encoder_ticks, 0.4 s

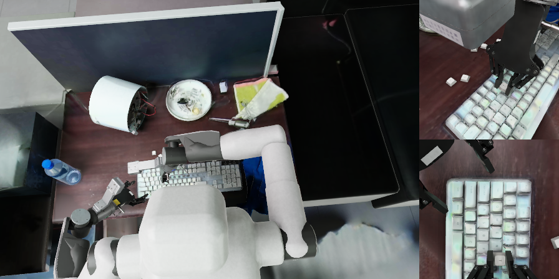R joints 75 5 -102 -90 70 58 4, 293 155 50, -1 30 -95, 100 1 0, 15. L joints 56 34 -25 -121 -11 10 -49, 243 252 49, 49 -57 -65, -76 -65 0, 70. Camera 5 -33 1188, 35 -2 -94, -9 -100 -2
2899,2102,885,1024,2850,2712,2098,15,2689,2435,1761,669,1922,2160,1490,70

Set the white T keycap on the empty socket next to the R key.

2909,2112,872,1004,2874,2705,2076,10,2689,2435,1761,669,1922,2160,1490,70
